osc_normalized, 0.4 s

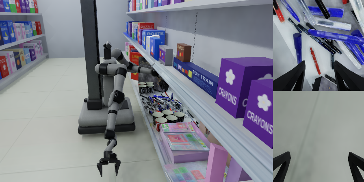R 17 -779 -47, 3 -76 -65, -95 -21 21, 89. L 617 226 112, 23 16 -96, -96 19 -20, 45. Base. Camera 57 -1783 850, 12 93 -34, 99 -12 0

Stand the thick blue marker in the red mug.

[0.000, 0.000, 0.000, 0.000, 0.000, 0.000, -0.99, 0.000, 0.000, 0.000, 0.000, 0.000, 0.000, -0.02, 0.119, 0.029, 0.002]
